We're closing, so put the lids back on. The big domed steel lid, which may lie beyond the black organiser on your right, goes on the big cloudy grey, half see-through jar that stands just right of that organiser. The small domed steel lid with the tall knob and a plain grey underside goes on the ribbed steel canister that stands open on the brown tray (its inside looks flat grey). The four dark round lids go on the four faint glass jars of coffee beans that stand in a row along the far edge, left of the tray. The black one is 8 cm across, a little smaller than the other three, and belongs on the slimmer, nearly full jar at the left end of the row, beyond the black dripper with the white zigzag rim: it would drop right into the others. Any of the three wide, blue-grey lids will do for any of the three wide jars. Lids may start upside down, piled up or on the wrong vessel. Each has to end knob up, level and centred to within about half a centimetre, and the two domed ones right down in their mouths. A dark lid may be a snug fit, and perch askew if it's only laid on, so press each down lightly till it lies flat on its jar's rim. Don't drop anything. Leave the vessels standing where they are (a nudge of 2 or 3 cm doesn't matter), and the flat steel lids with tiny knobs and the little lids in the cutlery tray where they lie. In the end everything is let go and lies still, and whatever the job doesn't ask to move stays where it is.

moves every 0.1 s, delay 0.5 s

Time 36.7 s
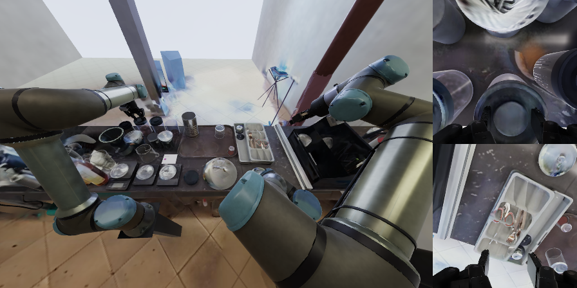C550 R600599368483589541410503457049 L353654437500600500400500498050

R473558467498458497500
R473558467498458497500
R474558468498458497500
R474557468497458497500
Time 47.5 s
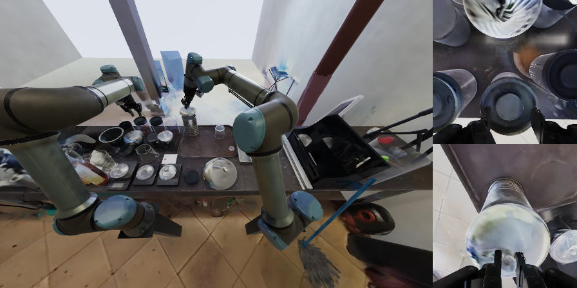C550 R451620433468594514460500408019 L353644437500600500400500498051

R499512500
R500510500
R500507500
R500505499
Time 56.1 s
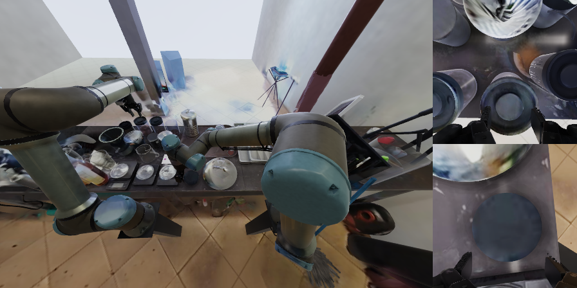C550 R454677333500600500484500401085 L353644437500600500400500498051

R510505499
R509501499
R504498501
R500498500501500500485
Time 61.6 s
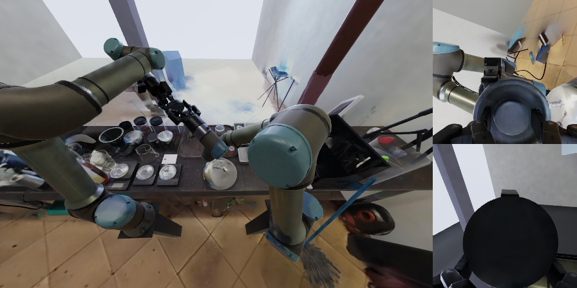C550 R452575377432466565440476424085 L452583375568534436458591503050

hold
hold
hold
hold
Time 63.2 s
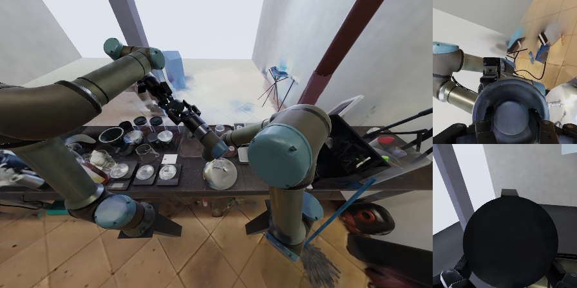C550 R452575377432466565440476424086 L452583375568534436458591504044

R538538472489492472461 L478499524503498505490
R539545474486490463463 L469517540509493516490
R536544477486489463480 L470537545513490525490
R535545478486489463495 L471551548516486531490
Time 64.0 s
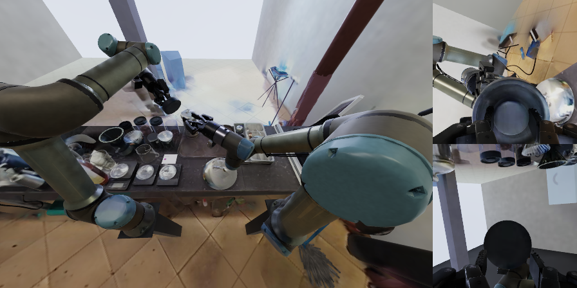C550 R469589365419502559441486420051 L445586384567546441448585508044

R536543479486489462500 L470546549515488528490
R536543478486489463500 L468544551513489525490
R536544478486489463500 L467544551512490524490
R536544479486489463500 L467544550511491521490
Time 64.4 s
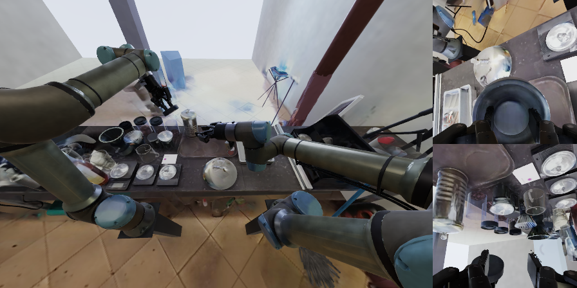C550 R481607357425550543449497414049 L434605402549580465418556511044

R536543479486489462500 L469545548510492520490
R529535482489490469500 L478544533507494513490
R523527486491493476500 L488542519503497508490
R511513493496496488500 L496527505
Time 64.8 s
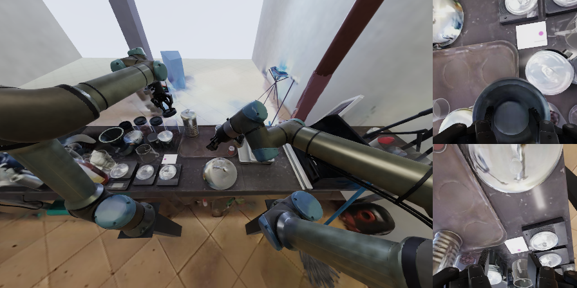C550 R495623349453586522462503408049 L423621419522597487403523505044

R505504498498498495500 L498513503
hold
hold
hold
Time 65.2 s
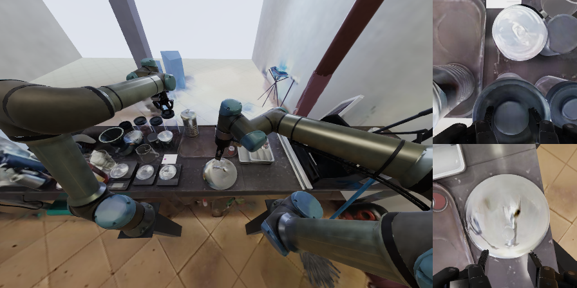C550 R507638342493600503475501403049 L413636434501600499400501498044

hold
hold
hold
hold
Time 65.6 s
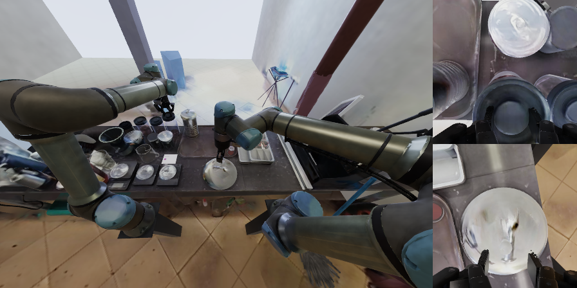C550 R509640341500600499477500403049 L413641435500600500400500497044

hold
L500512501
L501524501
L500530500
L500527500
L500520499
L500517499
L500510499
L500508499
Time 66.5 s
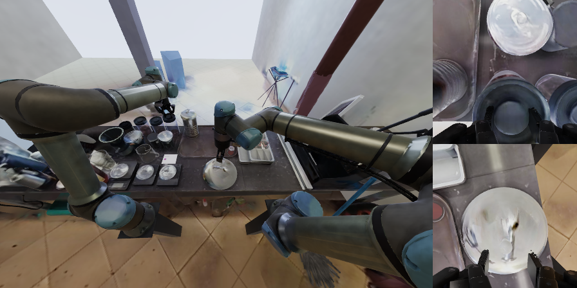C550 R509640341500600500477500403049 L413646436500600500400500497044

L500504499
L500503499
hold
hold
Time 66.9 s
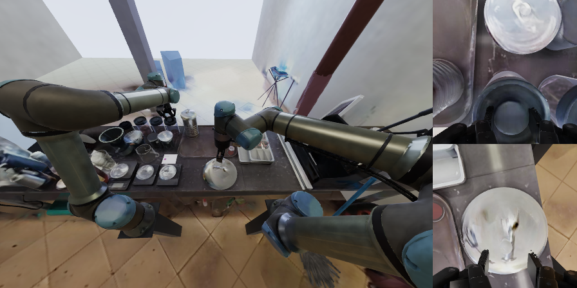C550 R509640341500600500477500403049 L413653436500600500400500497044

hold
L500501499
L500502499
L500502499
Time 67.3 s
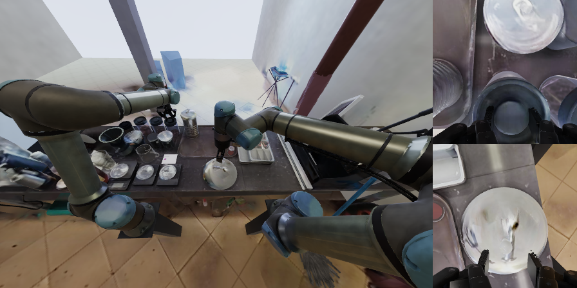C550 R509640341500600500477500403049 L413654436500600500400500497044

L500502499
L500502499
L500502499
L500502499
L500502499
L500502499
L500502499
L500502499
L500502499
L500502499
L500502499
L500502499
R500515501 L500502499500500500514
R501531502 L500501499500500500507
R501539501 L500500498500500500507
R501534501
R501524500 L500477500
R501520500 L501456500
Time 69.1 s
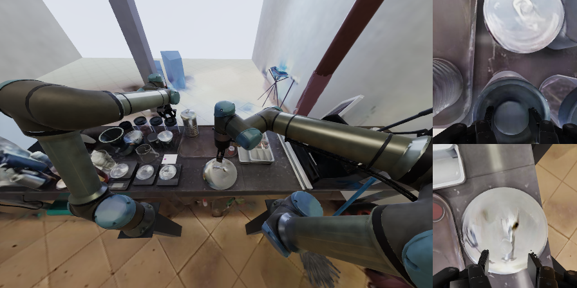C550 R509640341500600500477500403049 L413654436500600500400500497044

R501511499 L501442501
R501507500 L501445501
R501502500500501500460 L500465501
R501502500500500500460 L500482501
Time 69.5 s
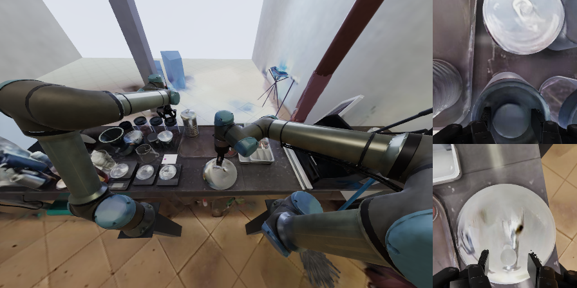C550 R509651342500600500477500403049 L412655436500600500400500497050

R501502499500500500460 L500497500
R501501499500500500470 L500498500
R501501499500501500480 L500498500
R501501500500501499480 L500498500
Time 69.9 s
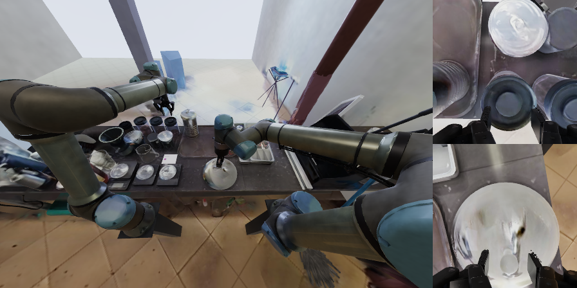C550 R509655342500600500477500403048 L413637436500600500400500497050

R501501500500500499480
hold
R502482500
R503463500
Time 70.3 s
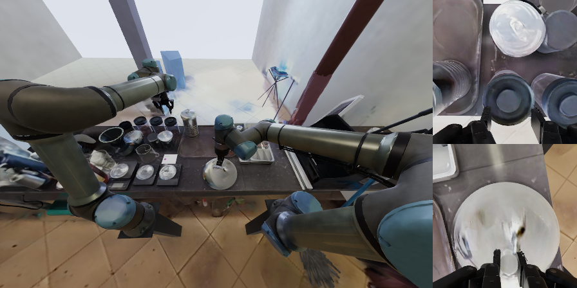C550 R509655342500600500477500403021 L413635436500600500400500497050

R511439504
R519432507
R537435512
R548443515
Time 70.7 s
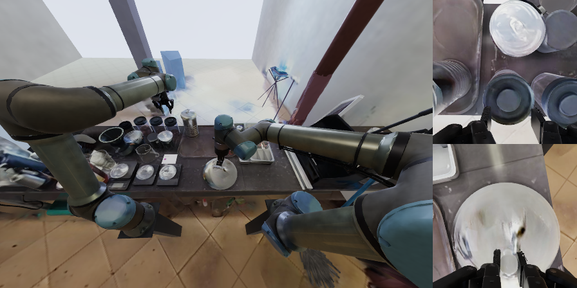C550 R509655342501600500477500403021 L413635436500600500400500497050

R559452517
R560454518
R562457518
R562457518
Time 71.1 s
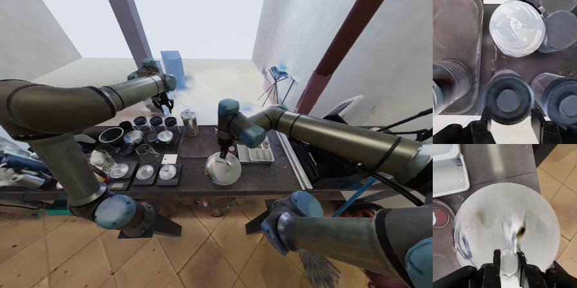C550 R514635343501600500477500403021 L413635436500600500400500497050

R562456518
R563456518
R563456518
R563457518
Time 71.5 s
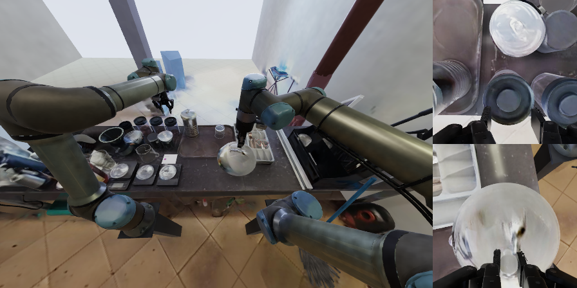C550 R535618348501600500477500403021 L413635436500600500400500497050

R564459516
R566461515
R568466513
R570469513
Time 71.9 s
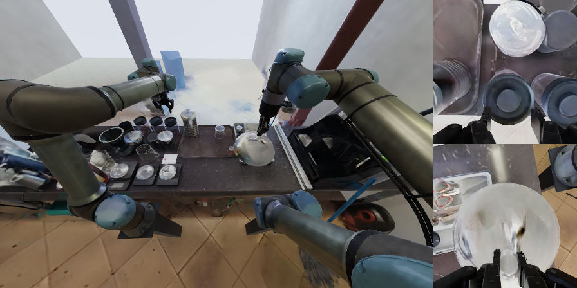C550 R558602355501600500477500403021 L413635436500600500400500497050

R572475510
R574478508
R575483505
R577486504
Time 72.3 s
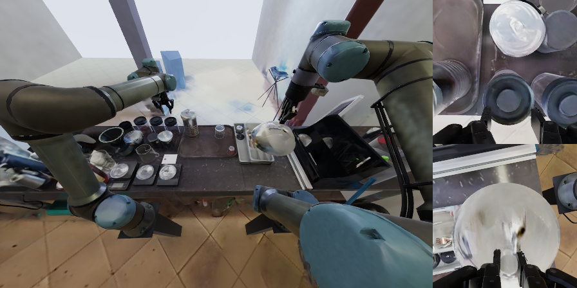C550 R581588360501600500477500403021 L413635436500600500400500497050

R577492502
R577495501
R578498499
R578498498
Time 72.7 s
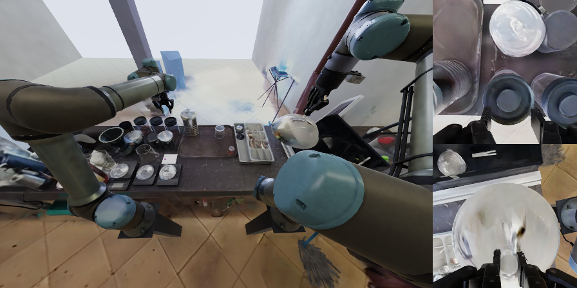C550 R608579364500600500477500403021 L413635436500600500400500497050

R578499496
R578499496
R578499494
R578499493
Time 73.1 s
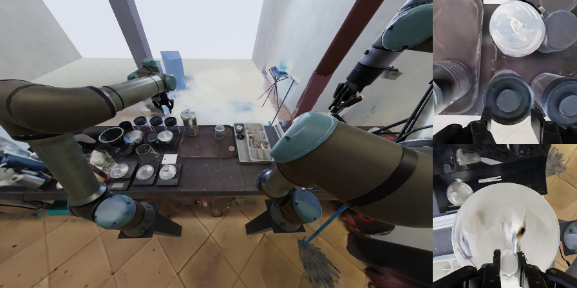C550 R635577364500600500477500403021 L413635436500600500400500497050

R578499490
R578500489
R577499487
R577499487
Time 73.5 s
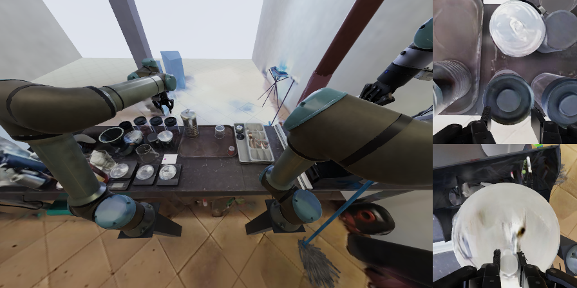C550 R663577362500600500477500403021 L413635436500600500400500497050

R576499485
R576500483
R564500485
R553500488
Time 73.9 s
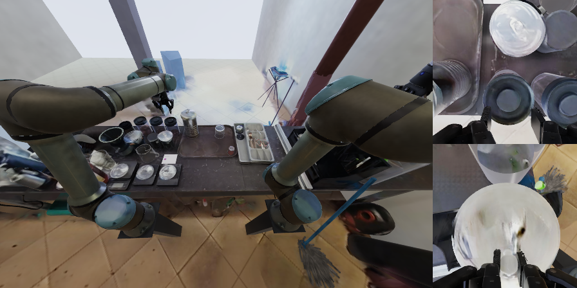C550 R691576359500600500477500403021 L413635436500600500400500497050

R527500494
R513500497
hold
hold
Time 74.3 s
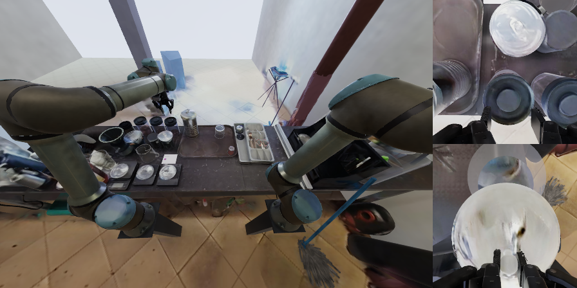C550 R718576353500600500477500403021 L413635436500600500400500497050

hold
R514500497
R528502494
R543504491
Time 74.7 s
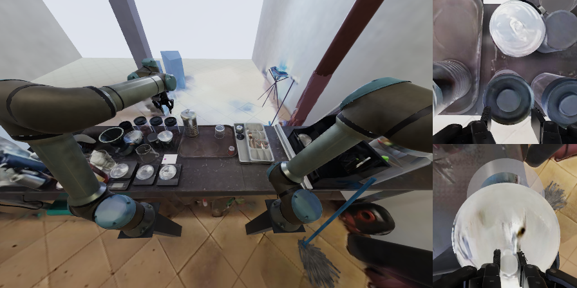C550 R728577351500600500477500403021 L413635436500600500400500497050

R546505490
R542510491
R535514492
R520523496
R510527498
R500521500
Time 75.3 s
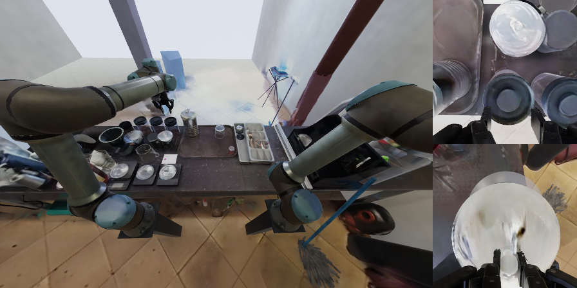C550 R739577348500600500477500403021 L413635436500600500400500497050

R500506500
R500498500
hold
hold
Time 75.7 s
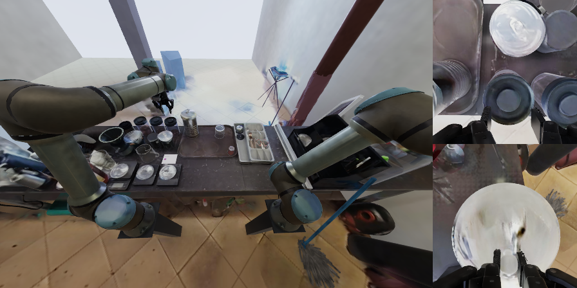C550 R750583346500600500477500403021 L413635436500600500400500497050

hold
hold
R499503500
R499506500
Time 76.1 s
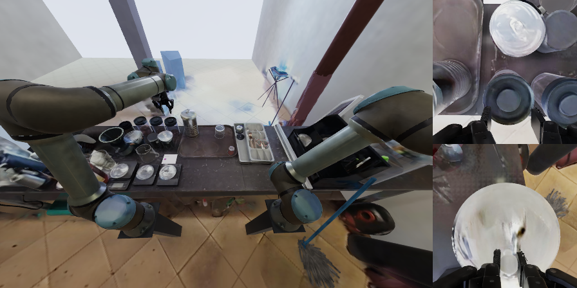C550 R750587346500600500477500403021 L413635436500600500400500497050

R499508500
R500508500
R499508500
R499508500
R499506500
R500505500
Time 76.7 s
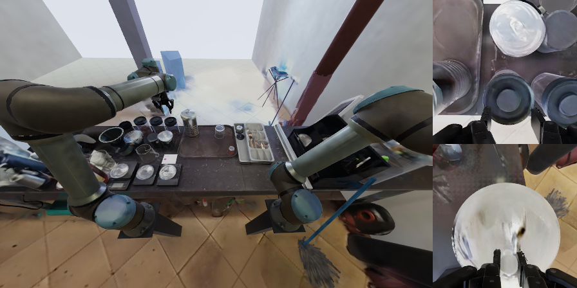C550 R750588346500600500477500403021 L413635436500600500400500497050

R500502500
hold
hold
hold
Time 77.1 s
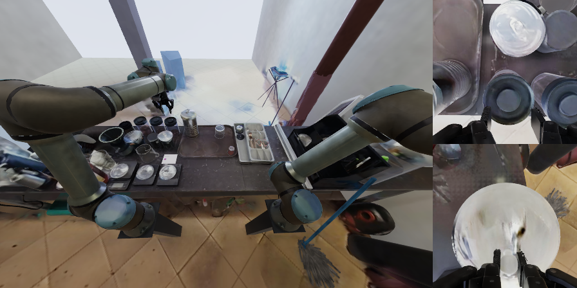C550 R749591346500600500477500403021 L413635436500600500400500497050

R500501500
R500502500
R500502500
hold
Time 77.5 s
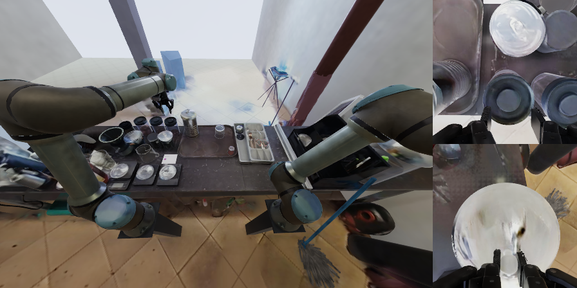C550 R750592346500600500477500403021 L413635436500600500400500497050

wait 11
R500501500500500501528
R500501500500500501528
R500500500500500501528
R501500500500500500517
R501487500500500500505
R500475500
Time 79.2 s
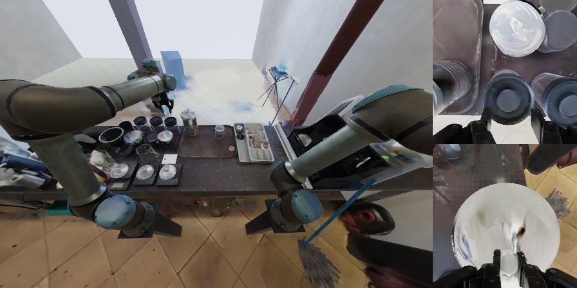C550 R750592346501600500477500403021 L413635436500600500400500497050

R500462500
R500460500
R501461500
R501466500
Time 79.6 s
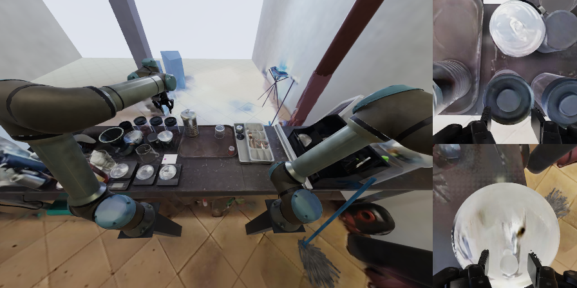C550 R749592346500600500477500403049 L413635436500600500400500497050

R501481500
R501493500
hold
hold
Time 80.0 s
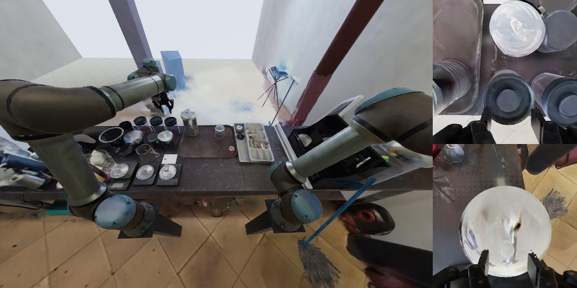C550 R749579346500600500477500403049 L413635436500600500400500497050

hold
hold
hold
hold
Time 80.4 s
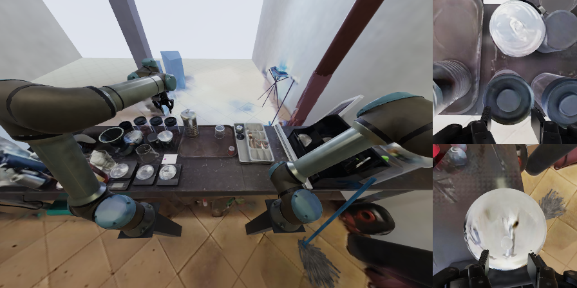C550 R750572346500600500477500403049 L413635436500600500400500497050

hold
hold
hold
hold
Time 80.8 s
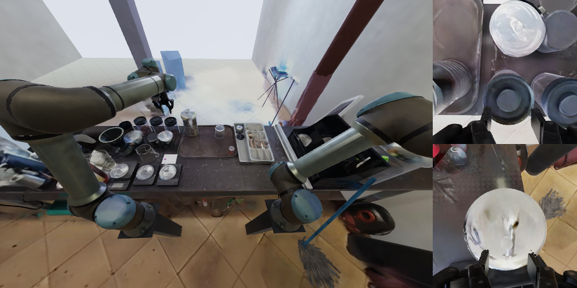C550 R750572346500600500477500403049 L413635436500600500400500497050

hold
hold
hold
hold
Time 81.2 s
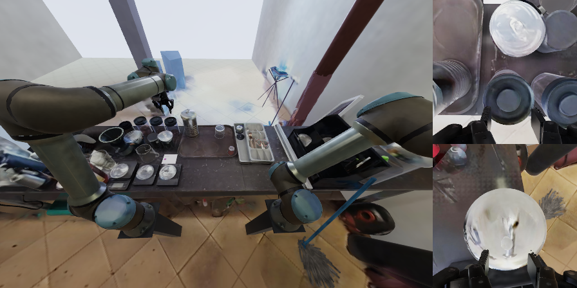C550 R750572346500600500477500403049 L413635436500600500400500497050

done
